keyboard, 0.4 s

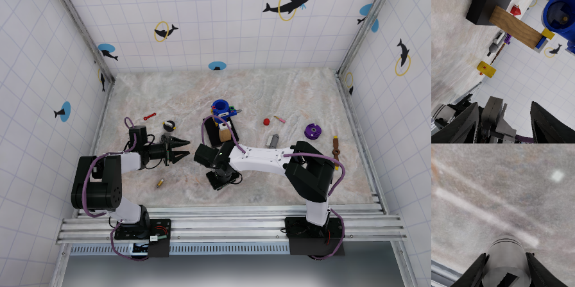R -20 900 334, -10 99 2, 87 8 49, 32. L -148 835 454, 93 25 25, 8 -83 55, 42. Camera 945, -4 87 49, 100 4 0

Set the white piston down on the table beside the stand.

R> d2 f1 s1 x7 L> x1
